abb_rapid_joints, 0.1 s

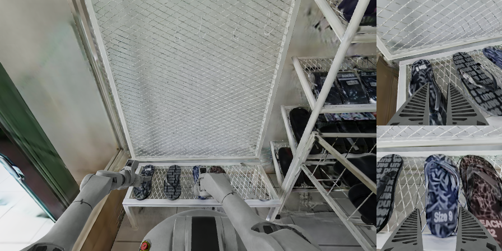R joints -52 14 -16 -58 13 -44 -23, 454 -4 22, 54 5 -84, 7 -100 -1, 92. L joints 63 25 2 -78 -8 38 -24, 489 325 94, 68 -19 -71, -27 -96 1, 40. Base. Camera -127 24 814, 86 5 -51, 4 -100 -4
T_ROB_R: MoveAbsJ [-52.0,14.1,-15.7,-58.0,12.5,-43.6,-23.4], vmax, fine, tool0;
T_ROB_R: g_MoveTo 91.8;
T_ROB_L: MoveAbsJ [63.1,24.8,1.9,-78.2,-8.2,37.8,-24.3], vmax, fine, tool0;
T_ROB_L: g_MoveTo 40.1;
Set_base [0.0,0.0,0.0];

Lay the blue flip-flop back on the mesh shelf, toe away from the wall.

T_ROB_R: MoveAbsJ [-51.1,12.5,-17.6,-57.1,15.6,-42.9,-24.7], vmax, fine, tool0;
T_ROB_R: g_MoveTo 92.9;
T_ROB_L: MoveAbsJ [63.9,25.4,1.2,-81.2,-8.5,40.2,-24.4], vmax, fine, tool0;
T_ROB_L: g_MoveTo 41.0;
